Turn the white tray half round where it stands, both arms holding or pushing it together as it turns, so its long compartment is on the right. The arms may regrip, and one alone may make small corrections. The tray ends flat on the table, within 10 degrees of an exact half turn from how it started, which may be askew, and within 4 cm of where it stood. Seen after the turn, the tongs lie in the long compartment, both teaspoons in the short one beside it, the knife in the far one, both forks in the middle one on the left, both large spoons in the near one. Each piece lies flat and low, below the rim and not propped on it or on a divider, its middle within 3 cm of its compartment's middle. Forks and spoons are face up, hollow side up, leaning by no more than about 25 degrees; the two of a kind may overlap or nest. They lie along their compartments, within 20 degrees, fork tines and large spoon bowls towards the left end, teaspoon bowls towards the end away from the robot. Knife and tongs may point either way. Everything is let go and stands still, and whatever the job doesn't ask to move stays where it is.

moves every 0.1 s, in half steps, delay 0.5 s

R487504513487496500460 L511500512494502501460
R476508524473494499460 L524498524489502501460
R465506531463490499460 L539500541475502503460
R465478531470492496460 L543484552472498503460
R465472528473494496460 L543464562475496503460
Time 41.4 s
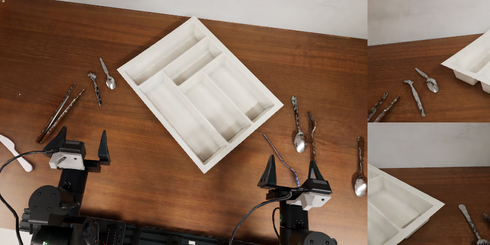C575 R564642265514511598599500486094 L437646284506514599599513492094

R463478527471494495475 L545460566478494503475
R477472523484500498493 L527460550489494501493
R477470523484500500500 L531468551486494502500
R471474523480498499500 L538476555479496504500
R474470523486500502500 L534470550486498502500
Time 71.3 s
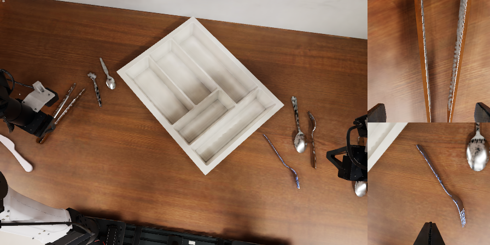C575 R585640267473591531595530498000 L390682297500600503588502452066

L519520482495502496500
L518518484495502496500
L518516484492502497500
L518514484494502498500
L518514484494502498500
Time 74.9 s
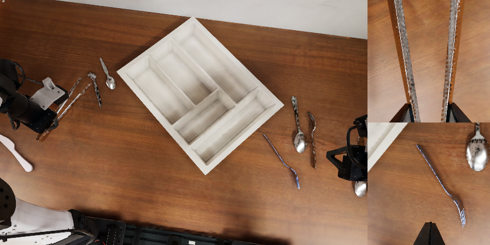C575 R585640267473591531595530498000 L405670294502600498585497447028

L563462504509498502490
L577464503507502501490
L560468499507500501490
L561474497507498501490
L567476497507498501490
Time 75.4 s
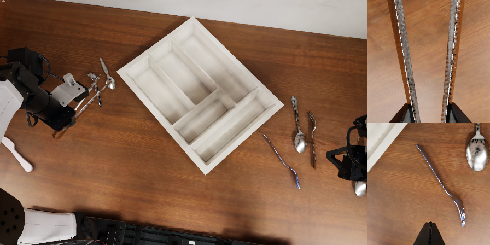C575 R585640267473591531595530498000 L419664294502600497582497443028

L580478492506500499490
L562480493
L560482492506498499490
L567484492
L580486492506500499490
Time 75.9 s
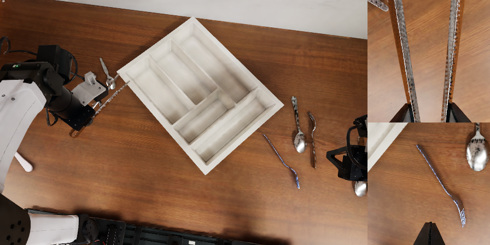C575 R585640267473591531595530498000 L434662294502600498579497439028

L559486496
L560488499504498498490
L568490501504498498490
L583492502504502498490
L565490508
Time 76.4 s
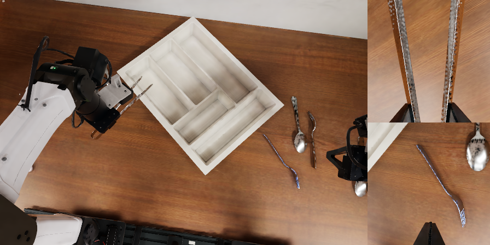C575 R585640267473591531595530498000 L450662292501600498576497435028

L567488512507498498490
L574488513507498498490
L588490511507500498490
L570490512507498498490
L568490514508498496490
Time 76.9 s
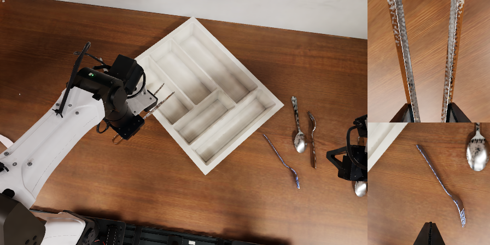C575 R585640267473591531595530498000 L464663288501600496573497432028

L576490514508500496490
L590492513508502496490
L571490513508500496490
L571492513508500496490
L578490514508500496490
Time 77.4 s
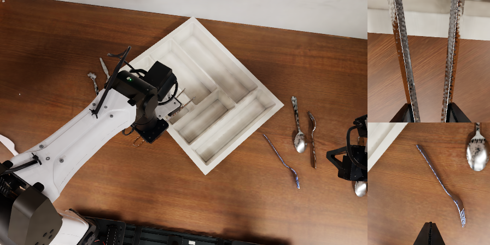C575 R585640267473591531595530498000 L477664286500600495572497430028

L592494509507502495490
L572492509505500497490
L569494509505500497490
L577492510507500495490
L592496507507504495490
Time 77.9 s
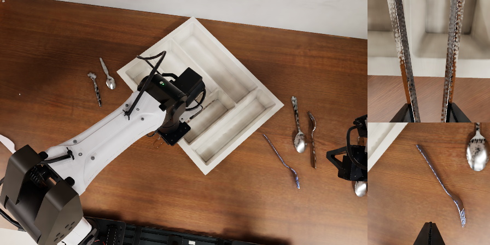C575 R585640267473591531595530498000 L493666286500600496569498427028

L572496503505502497490
L570498505
L573498507504500498490
L582500509505500497490
L573510504505500497490
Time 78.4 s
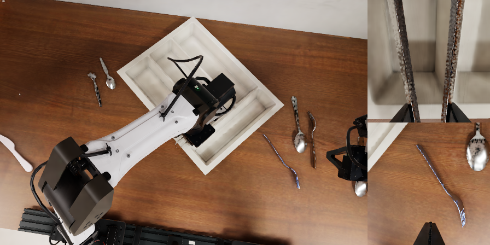C575 R585640267473591531595530498000 L509668285501600498566498425028

L562516506505498497490
L539524508505496497490
L524530511505496497490
L513526513505498497490
L502530507
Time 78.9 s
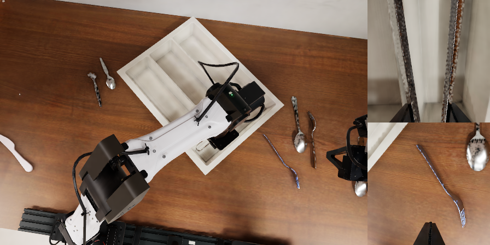C575 R585640267473591531595530498000 L523672283500600497563498423028

L498532503
L498530503
L499524504
L499522504
L498522506
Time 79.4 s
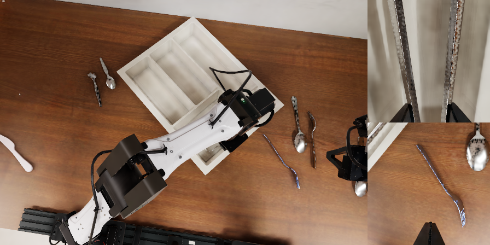C575 R585640267473591531595530498000 L528677284502600499564498423028

L496522505
L496518505
L498512506
L499508507
L499506507
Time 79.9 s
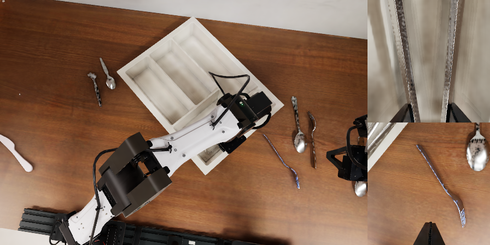C575 R585640267473591531595530498000 L528682284502600499564498423028

L499506507
L499504507
L499504504
L499502504
hold
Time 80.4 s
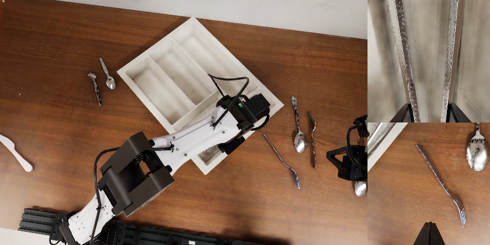C575 R585640267473591531595530498000 L527684283502600498564498423028

hold
hold
hold
L502498501500500500514
L502498501500500500510
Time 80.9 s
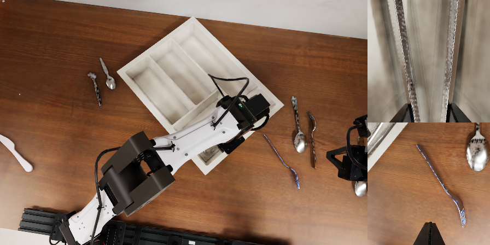C575 R585640267473591531595530498000 L527684284501600499564499423028

L502498501500500500508
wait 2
L503498502
L514462508503500492500
L525428517508498486500
L522408515508498486500
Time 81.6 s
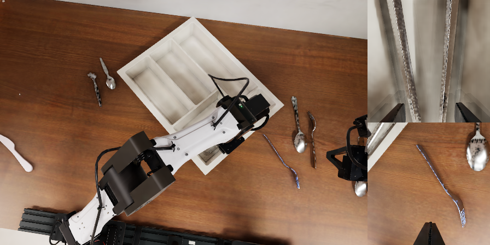C575 R585640267473591531595530498000 L527685284501600499564499423037

L514398508506498489500
L505390504505494491500
L503384505506488489500
L490394515506482489500
L480404525507478491500
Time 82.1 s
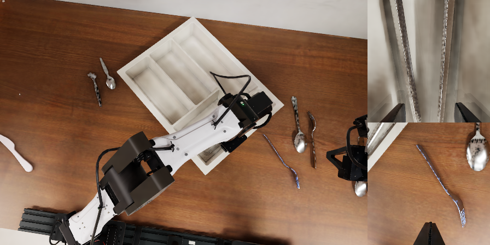C575 R585640267473591531595530498000 L529680285503600500564499423037

L462418541506474492500
L445426556506470492500
L445434556509472492500
L444436558509472492500
L442440554508472493500
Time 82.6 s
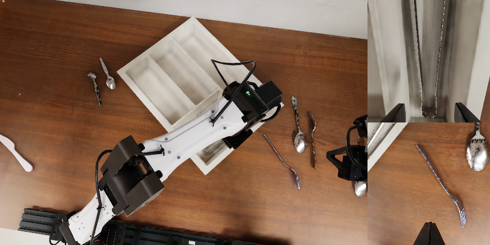C575 R585640267473591531595530498000 L528667286501600499569499427037

L437444557508472493500
L454448545508478493500
L453444547511478493500
L450444550512478492500
L440444557512474492500
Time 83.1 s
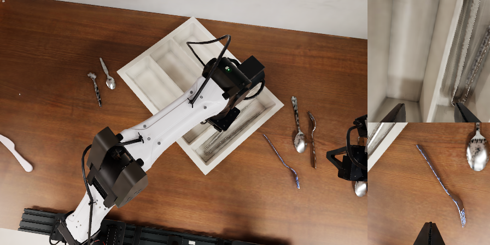C575 R585640267473591531595530498000 L517662296500600500581500441037

L450446547512478492500
L447450545513478493500
L442452544512476494500
L432456543511474493500
L442462538509478495500
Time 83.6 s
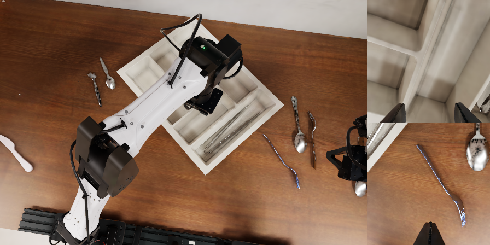C575 R585640267473591531595530498000 L506660306500600501589500455037

L439468535511478496500
L435474533511478496500
L427476534511474496500
L436476523507478498500
L434480522507478498500
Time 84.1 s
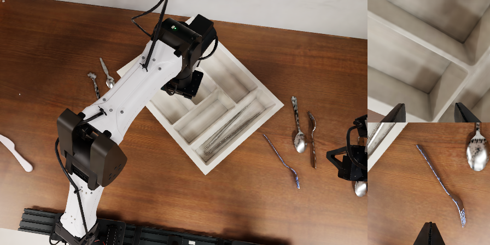C575 R585640267473591531595530498000 L494658316501600504595501470037

L433484523508478496500
L422488527510474497500
L435482520507478498500
L435482517507478498500
L434486519508476499500
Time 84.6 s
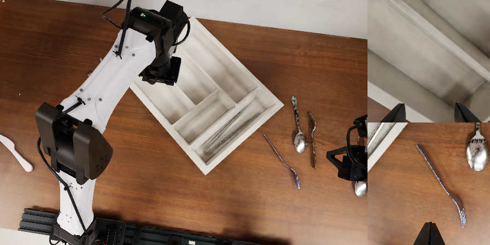C575 R585640267473591531595530498000 L482659324500600507599501485037

L423492523508474499500
L434488516508478499500
L434488516508478499500
L432492515508476499500
L423494520508474499500
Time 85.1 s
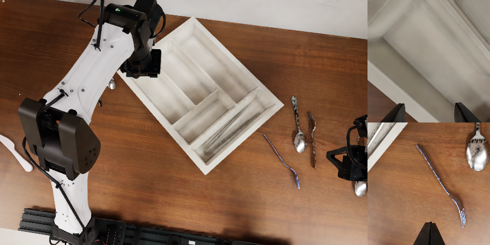C575 R585640267473591531595530498000 L470662330500600509600500499037

L434490512506478499500
L434496512506478499500
L439502513506478499500
L437508511504478501500
L438512507502480501500
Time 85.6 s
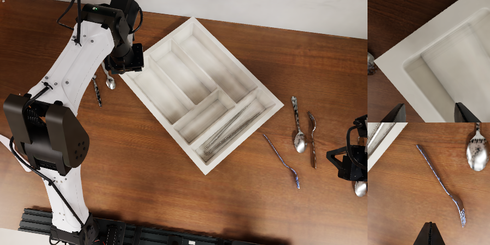C575 R585640267473591531595530498000 L456665335498599512599500516037

L459512500502486501500
L468516498499490502500
L473518496497490500500
L471516498497490500500
L470518499497490500500
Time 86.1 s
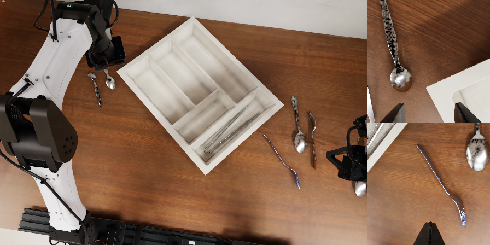C575 R585640267473591531595530498000 L443665340497599516595498530037

L473518499497492500500
L476516501499494502500
L478512503499494502500
L478512503499494502500
L480510502
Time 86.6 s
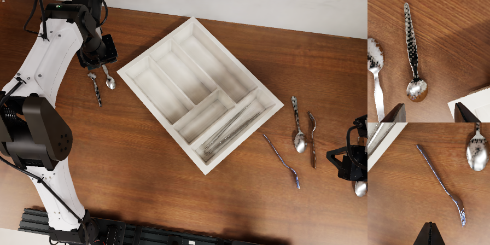C575 R585640267473591531595530498000 L438667341495598517593498535037

L486504502
L490500503
L493498502
L493498502
L493498502
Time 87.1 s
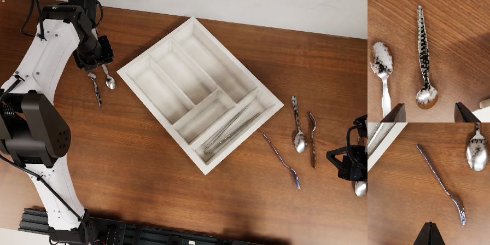C575 R585640267473591531595530498000 L435669341495599515592499538037

L493498502
L494498501
hold
hold
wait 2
L498516506501500498507
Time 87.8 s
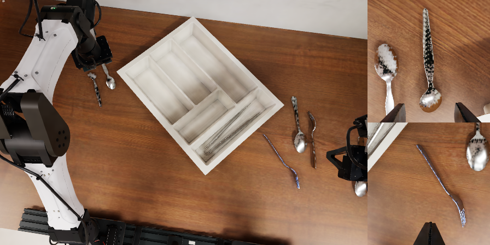C575 R585640267473591531595530498000 L434669342494599516592499539037

L493534512501500498507
L490556513
L491574505493500499500
L496578499490502500500
L498562493490504500500
L499550492490504500500
L499544492493504499500
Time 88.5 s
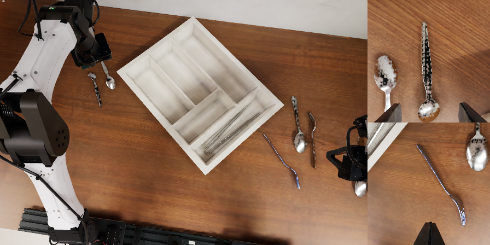C575 R585640267473591531595530498000 L432670346494598521592497540043

L499542492493504499500
L500540490493504499500
L500540487493504499500
L500540487493504499500
L501540486493504499500
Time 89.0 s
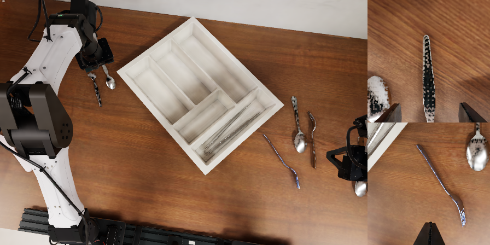C575 R585640267473591531595530498000 L431680348494598519591498541043

L500538487491504498500
L501534486490504500500
L501528486493504499500
L503518487493504499500
L504514488496504499500
